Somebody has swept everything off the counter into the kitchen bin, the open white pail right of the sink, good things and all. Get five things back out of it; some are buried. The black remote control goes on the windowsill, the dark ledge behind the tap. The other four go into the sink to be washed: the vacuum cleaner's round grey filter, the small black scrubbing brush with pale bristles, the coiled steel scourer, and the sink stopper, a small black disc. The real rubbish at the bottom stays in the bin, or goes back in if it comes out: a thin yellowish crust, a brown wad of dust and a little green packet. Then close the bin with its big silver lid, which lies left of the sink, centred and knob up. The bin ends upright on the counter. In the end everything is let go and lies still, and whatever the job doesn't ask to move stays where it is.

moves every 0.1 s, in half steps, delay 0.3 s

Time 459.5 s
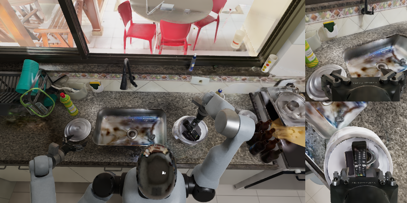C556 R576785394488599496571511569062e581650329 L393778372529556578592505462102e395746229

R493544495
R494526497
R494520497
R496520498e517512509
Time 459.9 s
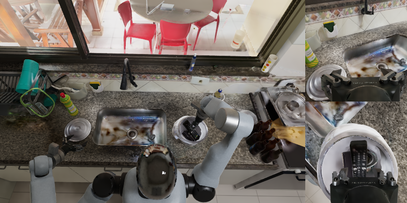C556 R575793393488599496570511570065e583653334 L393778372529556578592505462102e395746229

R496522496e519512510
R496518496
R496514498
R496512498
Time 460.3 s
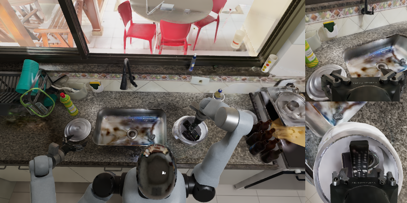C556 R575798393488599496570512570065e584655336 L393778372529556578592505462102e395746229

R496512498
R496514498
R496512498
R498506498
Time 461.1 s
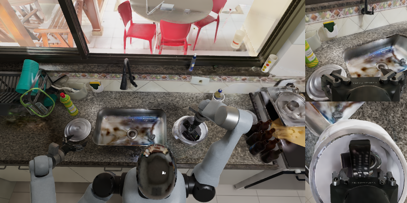C556 R574802393488599496570512570065e586658339 L393778372529556578592505462102e395746229

R498500500500500500460
R498500500500500500460
R500500500500500500460
R500500500500500500460
R500500500500500500460
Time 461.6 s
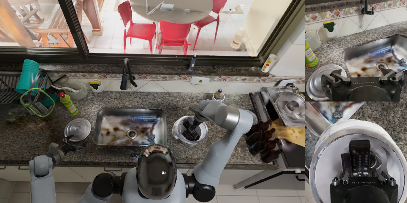C556 R574802393487599496570512570044e586658339 L393778372529556578592505462102e395746229

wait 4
R500490500
R500478500
R497464506
R495458510
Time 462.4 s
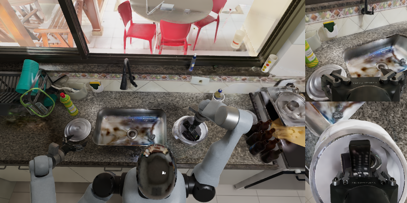C556 R574802393487599496570512570044e586657339 L393778372529556578592505462102e395746229

R486444521
R478434528
R482416528
R490404519
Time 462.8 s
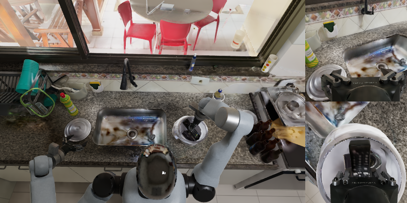C556 R572796393487599495570513570044e584655335 L393778372529556578592505462102e395746229

R496398518
R495398516
R499438514
R501476512
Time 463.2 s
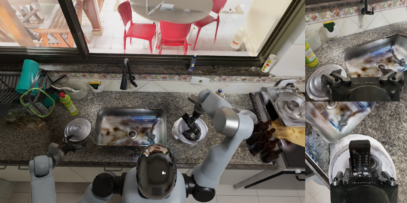C556 R569779396487599494570513570044e580650329 L393778372529556578592505462102e395746229

hold
hold
R495494510506484499490
R488488523510470501490
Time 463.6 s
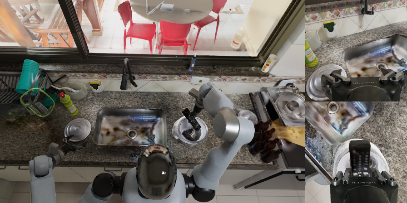C556 R568769398487599496570512570044e578648324 L393778372529556578592505462102e395746229

R478484528514464503490
R481484532514464503490
R480484528514464503490
R481484530514464503490e546512498
R481486530514464503490e554514499
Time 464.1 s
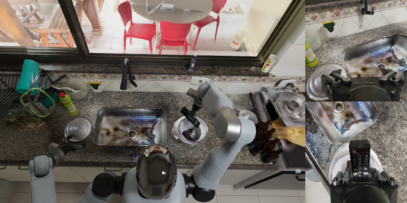C556 R566767402487599500554507584044e580648324 L393778372529556578592505462102e395746229

R475484530515464507490
R478486528514464505490
R481486530514464503490
R481486532514464501490
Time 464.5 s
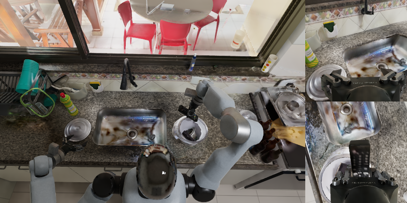C556 R562765408485599506529498596044e586650324 L393778372529556578592505462102e395746229

R481486534514464501490e527514510
R481486534514464501490e529516509
R479486532514464501490
R481486532516464499490
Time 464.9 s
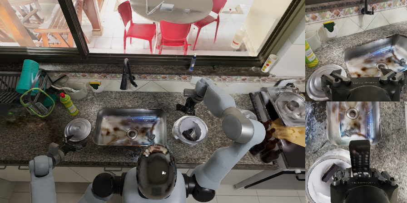C556 R559762413482598512502489599044e589651324 L393778372529556578592505462102e395746229

R481486534516464499490
R481486536514464499490
R481486536516466499490
R483486538516466499490
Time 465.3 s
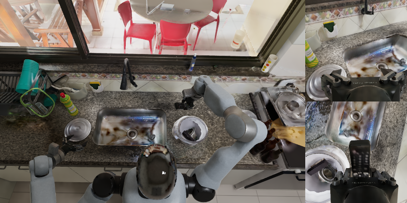C556 R555760419479596517476479595044e592653327 L393778372529556578592505462102e395746229

R483486536516464497490
R483486538516466497490
R481486538516466497490
R481488538518466494490
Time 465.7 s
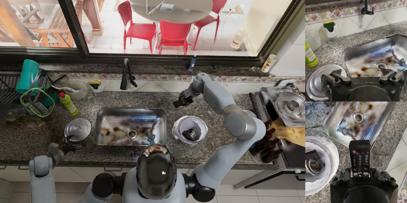C556 R551758426476595521452470582044e593655329 L393778372529556578592505462102e395746229

R481488538518466494490e516518519
R481486538516466495490e522524522
R481486540516466497490
R481486540518466494490
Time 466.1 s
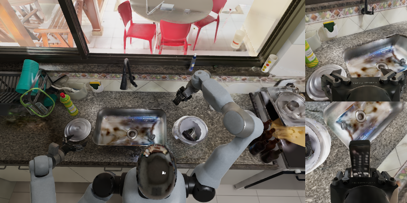C556 R548756434475593526431464563044e593657332 L393778372529556578592505462102e395746229

R483488538518466494490
R483488538517466492490e524530524
R485490539517468492490e528534526
R479488540518468494490
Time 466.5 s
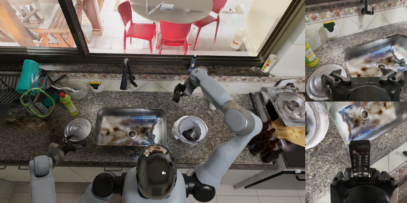C556 R545754440472591530418462542044e595660336 L393778372529556578592505462102e395746229

R483488538517468492490
R485488539517468492490
R485490539517468492490
R485492539515468493490
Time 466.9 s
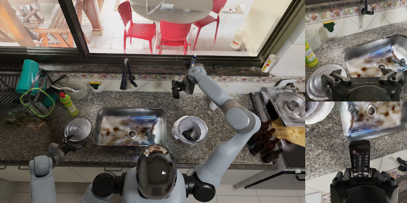C556 R542752449471589535407465511044e598665341 L393778372529556578592505462102e395746229

R497492538515468485490e384452506
R510486545520468480490e447492515
R504486548521470484490e504518520
R488490543519470492490
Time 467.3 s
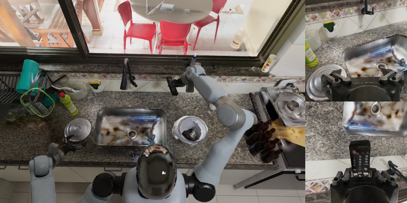C556 R537751456465586538406469484044e589663344 L393778372529556578592505462102e395746229

R486490543519470490490
R490490543519470488490
R488490543519470488490
R488490543521470488490
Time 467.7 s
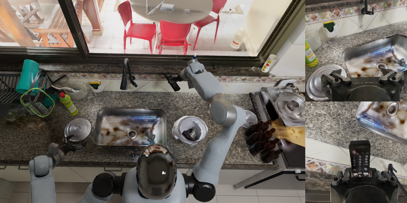C556 R537750464466584542410484459044e584664348 L393778372529556578592505462102e395746229

R488490545521470488490
R490492543521470486490e478516522
R492494545521472486490
R494494545521472484490
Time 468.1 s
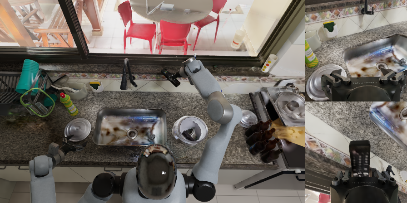C556 R535748473464581546421499439044e582667352 L393778372529556578592505462102e395746229

R494494545521472484490
R494492545521472484490
R496494545521474484490e500532526
R494494547523474484490e504536526
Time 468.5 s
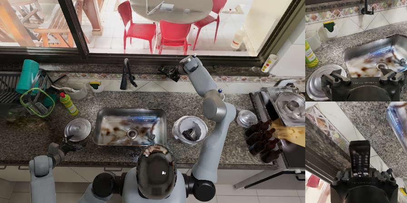C556 R532747481462578550437517424044e578671357 L393778372529556578592505462102e395746229

R488492545521472488490
R490496547521472486490
R492500551523472484490
R494514551519476486490
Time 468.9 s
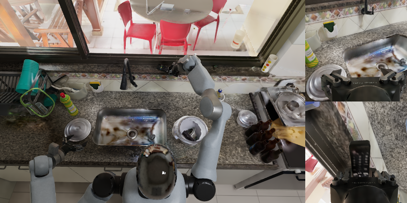C556 R531747489461575553454534418044e577676361 L393778372529556578592505462102e395746229

R496522547515482489490
R498522540511488491490
R500508522506494495490e501536516
R501506516e507528511
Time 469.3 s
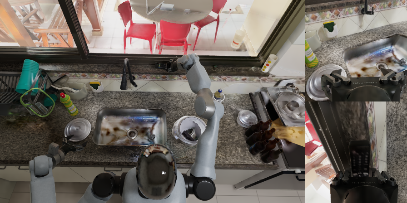C556 R529749499457572555478551417044e573686368 L393778372529556578592505462102e395746229

R497506514
R499516514502500500490
R497514510
R499508510
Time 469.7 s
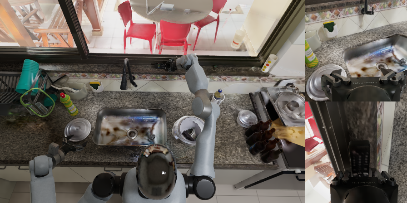C556 R529752503457571556483554418044e572693371 L393778372529556578592505462102e395746229

R501504510
R501506510502498500490
R499506508e501522508
R501506508
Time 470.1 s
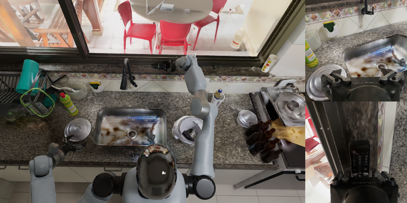C556 R528755505457571556483555418044e571697373 L393778372529556578592505462102e395746229

R499500506
R502498504
R500496502
R500496500
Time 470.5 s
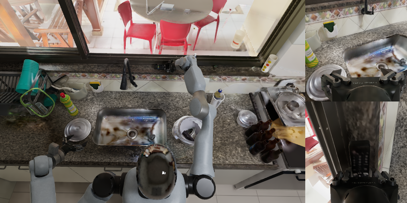C556 R528757506457571556484555418044e570700374 L393778372529556578592505462102e395746229

R500496502
R500494502
R500496502
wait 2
R500498500500500500515
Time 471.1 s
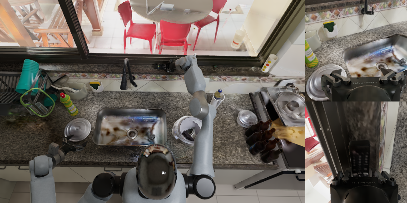C556 R528757507457570556484555418044e570701374 L393778372529556578592505462102e395746229

R500498500500500500516
R500498500500500500514
R500500500500500500505
hold
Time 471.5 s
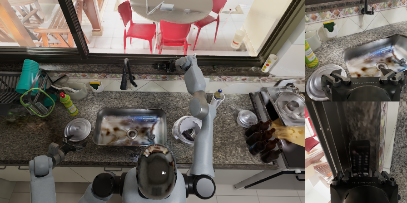C556 R528757507457570556484555418049e570701374 L393778372529556578592505462102e395746229

hold
hold
R509464489
R518428478
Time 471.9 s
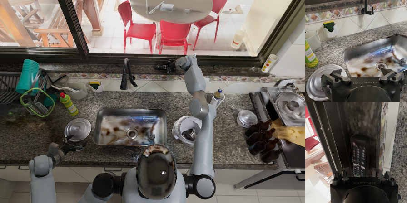C556 R528757507456570556484555418058e571699374 L393778372529556578592505462102e395746229

R526400476
R524404474
R513448483
R505482493
R500508496
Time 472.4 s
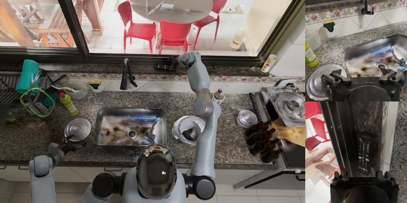C556 R531743503457571556484555418058e573692371 L393778372529556578592505462102e395746229

R500504498
hold
hold
R514510475492502501486
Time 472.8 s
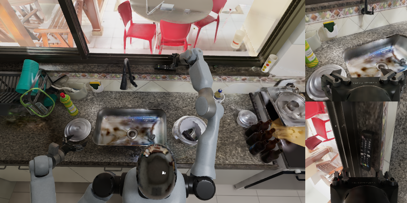C556 R532738501457570556484555418058e575688369 L393778372529556578592505462102e395746229

R523520448484506499486
R527522437482508500490
R522522434482506500500
R524526434482506500500
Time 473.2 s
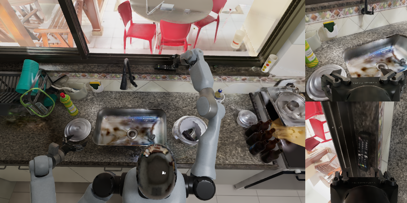C556 R534740498457572554483552416051e577686367 L393778372529556578592505462102e395746229

R526524433480506500500
R524524434480506500500
R524522436482506500500
R526524433482506500500
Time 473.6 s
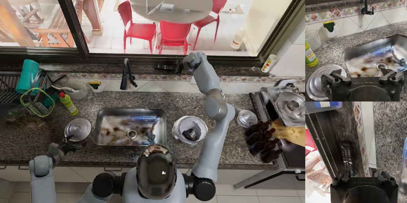C556 R538744487460578548479543412045e583679362 L393778372529556578592505462102e395746229

R526524433482506500500
R526524433482506500500
R524522436482506500500
R526522435480506502500
